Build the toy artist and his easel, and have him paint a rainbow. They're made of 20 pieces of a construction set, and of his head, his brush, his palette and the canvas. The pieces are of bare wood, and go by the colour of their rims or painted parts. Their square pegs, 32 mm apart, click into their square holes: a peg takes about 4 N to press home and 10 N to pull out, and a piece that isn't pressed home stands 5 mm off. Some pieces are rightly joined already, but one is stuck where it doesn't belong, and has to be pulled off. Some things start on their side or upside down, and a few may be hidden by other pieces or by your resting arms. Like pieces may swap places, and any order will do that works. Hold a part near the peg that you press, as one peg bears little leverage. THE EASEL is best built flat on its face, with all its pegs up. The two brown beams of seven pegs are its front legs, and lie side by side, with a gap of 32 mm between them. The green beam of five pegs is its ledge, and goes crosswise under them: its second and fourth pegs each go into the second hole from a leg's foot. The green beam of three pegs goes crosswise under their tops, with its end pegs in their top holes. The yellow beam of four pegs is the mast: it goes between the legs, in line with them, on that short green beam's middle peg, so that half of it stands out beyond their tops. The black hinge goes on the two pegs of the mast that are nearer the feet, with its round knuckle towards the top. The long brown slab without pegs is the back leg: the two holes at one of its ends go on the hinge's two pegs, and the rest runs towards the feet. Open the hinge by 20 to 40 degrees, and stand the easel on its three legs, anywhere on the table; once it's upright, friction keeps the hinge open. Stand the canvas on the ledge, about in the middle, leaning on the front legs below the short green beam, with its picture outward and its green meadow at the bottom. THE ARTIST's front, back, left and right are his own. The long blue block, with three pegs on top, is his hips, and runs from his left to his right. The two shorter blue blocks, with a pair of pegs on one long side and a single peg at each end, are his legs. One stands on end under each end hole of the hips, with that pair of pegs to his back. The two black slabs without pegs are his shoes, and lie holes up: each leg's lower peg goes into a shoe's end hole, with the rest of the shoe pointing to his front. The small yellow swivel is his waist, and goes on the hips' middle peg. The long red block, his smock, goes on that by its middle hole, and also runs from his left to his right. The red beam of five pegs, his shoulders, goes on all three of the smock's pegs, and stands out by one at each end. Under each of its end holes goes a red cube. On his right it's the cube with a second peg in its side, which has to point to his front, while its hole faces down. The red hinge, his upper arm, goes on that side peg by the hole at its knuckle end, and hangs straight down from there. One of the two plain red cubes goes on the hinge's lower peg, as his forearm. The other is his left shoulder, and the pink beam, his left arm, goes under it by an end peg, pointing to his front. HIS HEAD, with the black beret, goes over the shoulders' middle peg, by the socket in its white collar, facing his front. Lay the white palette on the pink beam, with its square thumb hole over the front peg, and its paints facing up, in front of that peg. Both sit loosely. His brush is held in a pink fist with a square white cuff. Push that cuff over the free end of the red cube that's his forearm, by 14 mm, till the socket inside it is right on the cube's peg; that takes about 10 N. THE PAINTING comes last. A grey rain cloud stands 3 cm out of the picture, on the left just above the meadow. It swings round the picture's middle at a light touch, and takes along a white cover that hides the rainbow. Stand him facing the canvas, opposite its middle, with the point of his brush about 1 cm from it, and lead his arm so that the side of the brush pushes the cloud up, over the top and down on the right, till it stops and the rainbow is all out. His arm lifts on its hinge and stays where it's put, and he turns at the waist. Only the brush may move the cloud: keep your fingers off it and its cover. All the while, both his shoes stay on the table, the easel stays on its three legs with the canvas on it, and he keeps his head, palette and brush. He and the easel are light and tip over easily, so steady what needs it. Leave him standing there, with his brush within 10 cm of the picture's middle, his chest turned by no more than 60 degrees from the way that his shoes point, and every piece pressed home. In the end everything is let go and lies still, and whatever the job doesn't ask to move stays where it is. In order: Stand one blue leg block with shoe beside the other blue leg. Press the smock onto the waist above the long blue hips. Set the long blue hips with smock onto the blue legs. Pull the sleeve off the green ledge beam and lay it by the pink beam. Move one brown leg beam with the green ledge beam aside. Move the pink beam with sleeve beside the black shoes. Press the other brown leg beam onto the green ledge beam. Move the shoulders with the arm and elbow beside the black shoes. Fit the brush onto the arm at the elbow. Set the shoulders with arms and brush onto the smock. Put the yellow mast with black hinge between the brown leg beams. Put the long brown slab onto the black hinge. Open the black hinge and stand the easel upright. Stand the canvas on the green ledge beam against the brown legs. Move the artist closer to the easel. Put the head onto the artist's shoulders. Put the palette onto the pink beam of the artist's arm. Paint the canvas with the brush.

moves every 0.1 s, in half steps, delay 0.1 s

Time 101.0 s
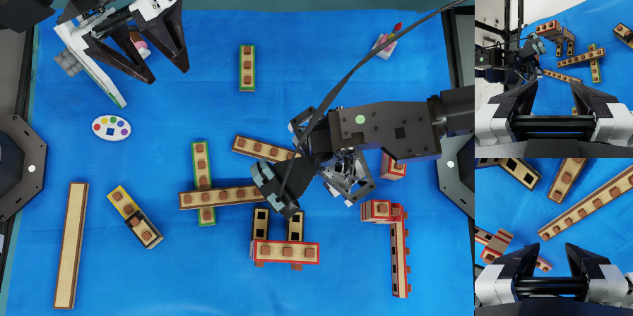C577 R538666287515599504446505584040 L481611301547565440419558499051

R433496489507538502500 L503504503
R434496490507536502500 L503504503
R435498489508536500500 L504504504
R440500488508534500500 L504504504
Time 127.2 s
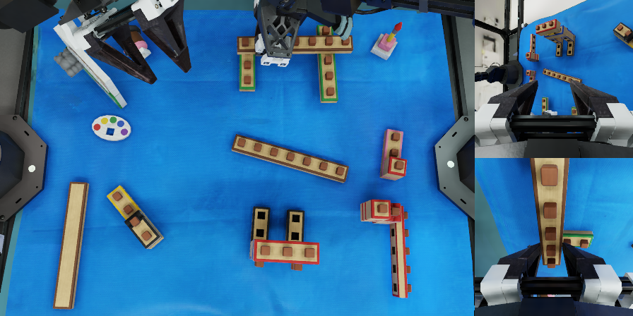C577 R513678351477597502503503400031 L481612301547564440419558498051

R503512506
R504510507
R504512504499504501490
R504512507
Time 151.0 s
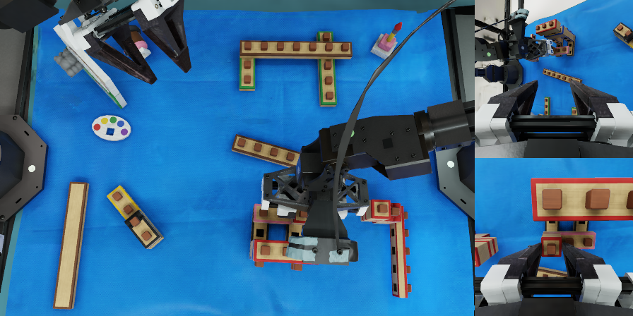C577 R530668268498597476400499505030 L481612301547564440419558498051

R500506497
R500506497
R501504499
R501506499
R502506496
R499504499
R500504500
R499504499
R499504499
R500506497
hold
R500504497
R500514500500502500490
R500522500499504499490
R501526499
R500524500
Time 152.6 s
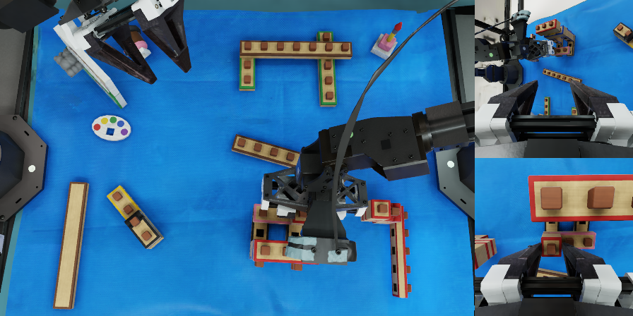C577 R530670268498597476400499506030 L481612301547564440419558498051

R501524499499502499490
R501518499
R500516497
R501518499
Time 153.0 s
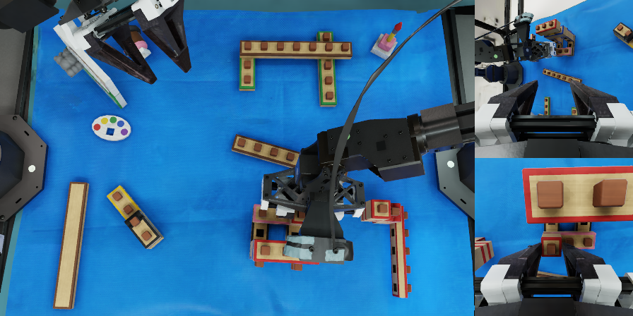C577 R530673268497597475400499507030 L481612301547564440419558498051

R501516499
R500514500
R501512499
R500506500
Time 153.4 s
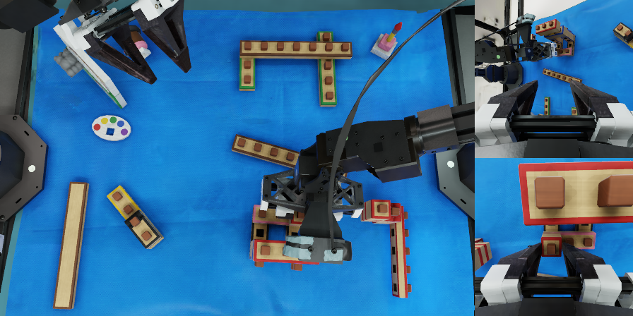C577 R530675268497597475400499507030 L481612301547564440419558498051

R503506500
R501504499
R500504500
R500504500
R501504499
R499504499
R501504499
R501504499
R501504499
R501504499
R501504499
R500504500
R500504500
R500502500
R500500497
R500498500500500500518
R500500500500500500518
R500498497500500500515
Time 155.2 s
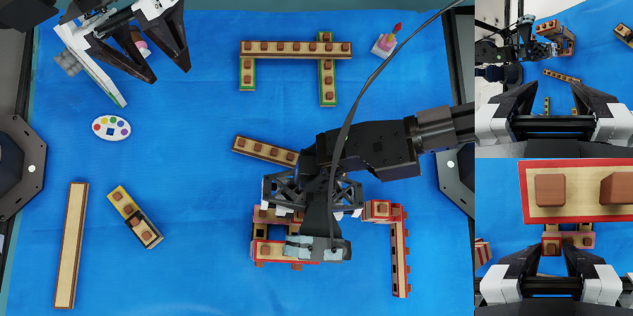C577 R530675268498597475400499507039 L481612301547564440419558498051

hold
hold
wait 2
R496478501500500503500
R491454508500500506500
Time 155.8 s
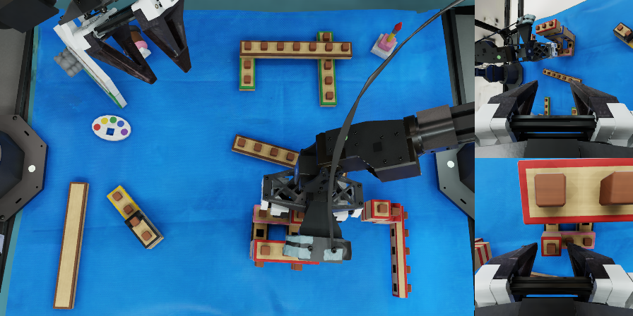C577 R530675268498597475400500507047 L481612301547564440419558498051

R491436514501504504505
R491430519501510504505
R495458524503522500500
R498482524506534497500
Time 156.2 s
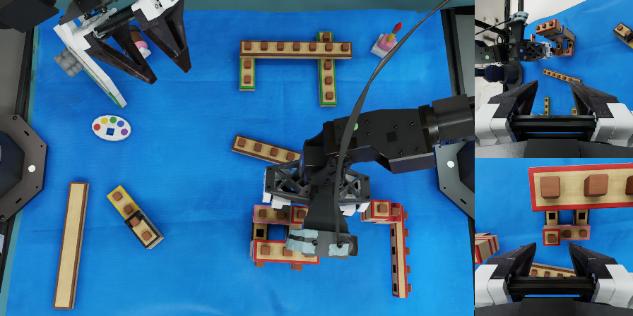C577 R530667270497597476401499511051 L481612301547564440419558498051

R493492525506540497500
R493494525506540497500
R495496527506542497500
R498498527506544497500
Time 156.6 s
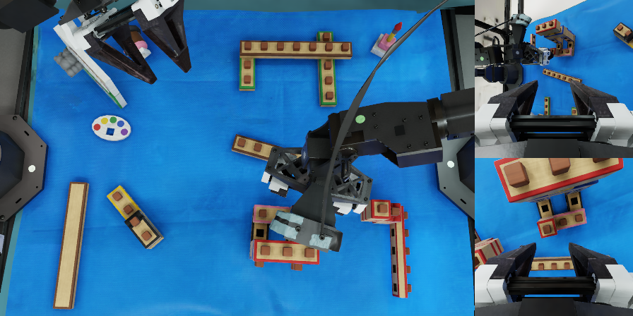C577 R529666274494598481406501534051 L481612301547564440419558498051

R496496525506542500500
R495496527504542499500
R496496525504542499500
R496496525504544499500
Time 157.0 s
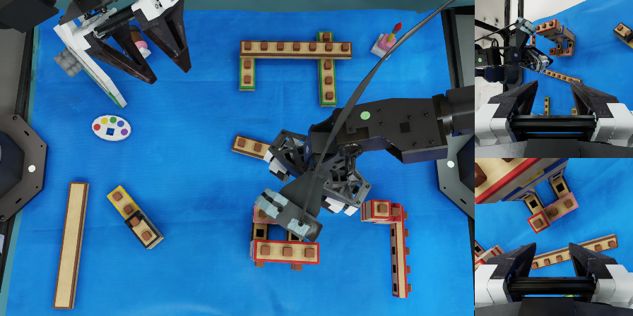C577 R529666278491599486419502558051 L481612301547564440419558498051

R496496525504542502500
R495496527504542502500
R495498527504542502500
R495496527504544502500
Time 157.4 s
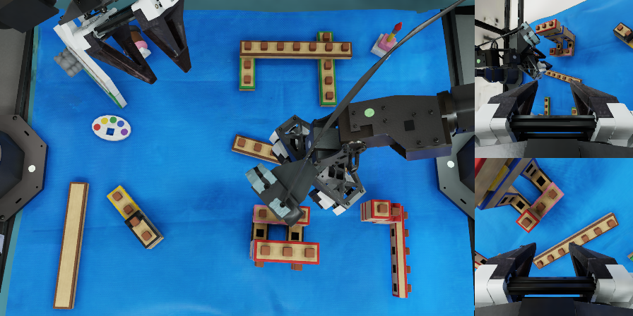C577 R528665282489599491438501578051 L481612301547564440419558498051

R495496527503544503500
R496496525501542504500
R496494525501542504500
R495492527501542504500
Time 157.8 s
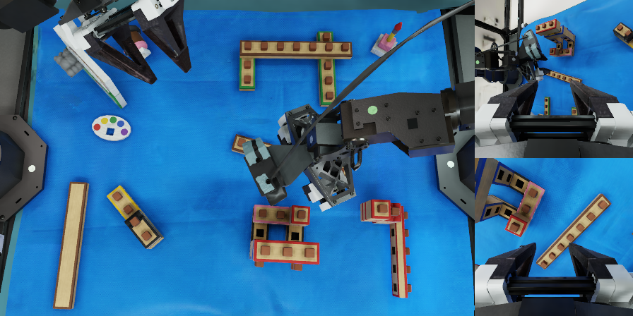C577 R528665285487599495461499592051 L481612301547564440419558498051

R495494527501542504500
R495494527503542506500
R495492527501542507500
R496490525501542507500
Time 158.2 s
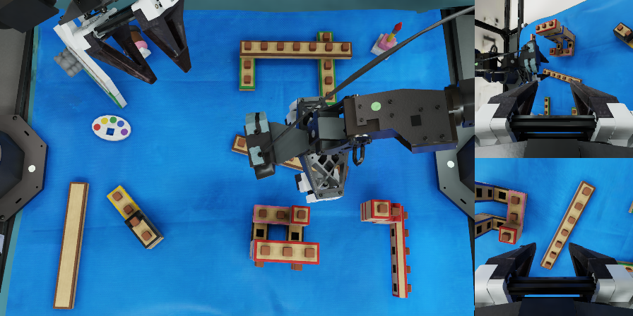C577 R527665289484599499487499599051 L481612301547564440419558498051

R495490527501542510500
R495492527501542510500
R492512527500536508500
R491532525501530507500
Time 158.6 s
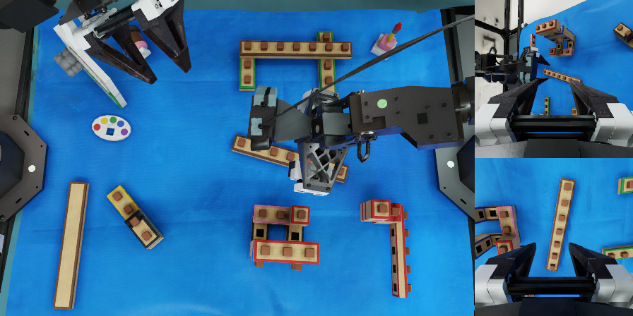C577 R526664292480598504514499599051 L481612301547564440419558498051

R493546522501520504500
R495550515501510501500
R497544511
R497536508
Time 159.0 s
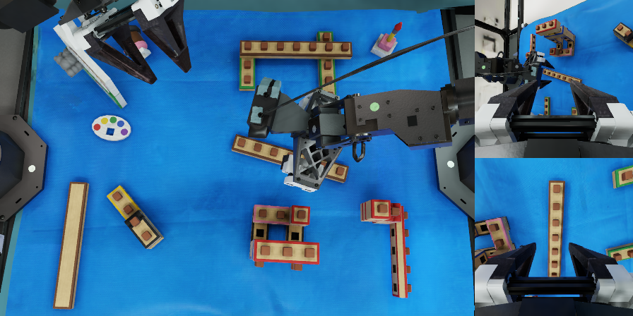C577 R525670295478597506525500597051 L481612301547564440419558498051

R498532507
R498520507
R500520506
R501522507
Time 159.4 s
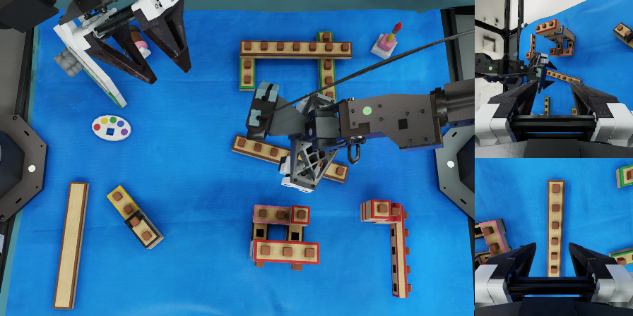C577 R525674295478597506525500597051 L481612301547564440419558498051

R501524507
R503524506
R500518506
R501514504
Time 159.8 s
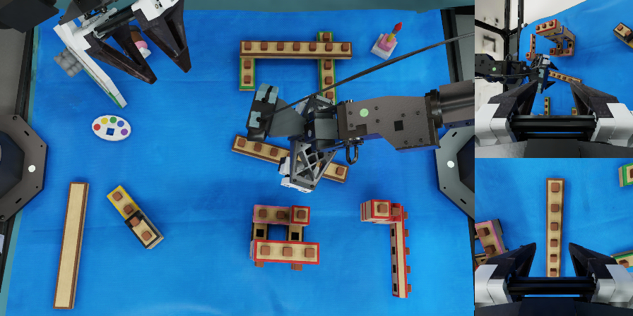C577 R525677296478597506525500597051 L481612301547564440419558498051

R501510504
R500510506
R501508504
R501508504
R501506504
R501506504
R501506504
R500506506
R500506506
R500506503
R500506503
R501506504
R500506503
R501506504
R497518506500502500500
R494530505
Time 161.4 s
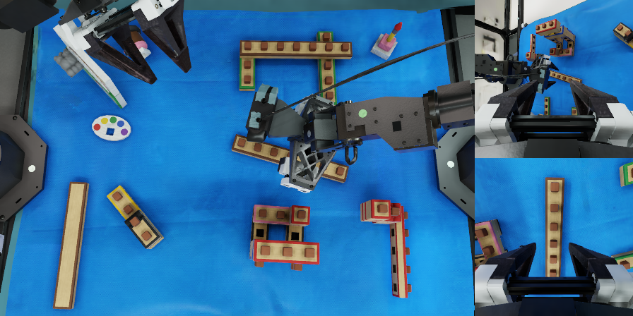C577 R525678296478597506526500597051 L481612301547564440419558498051

R493538507
R494538508501502499500
R495530507
R498528507
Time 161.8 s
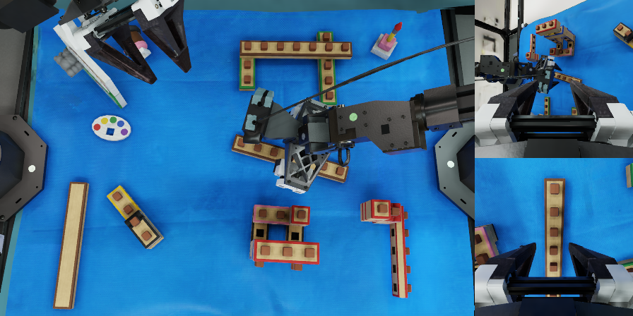C577 R524682296477597506526500596051 L481612301547564440419558498051

R497524506
R497524506
R498518507
R497518506
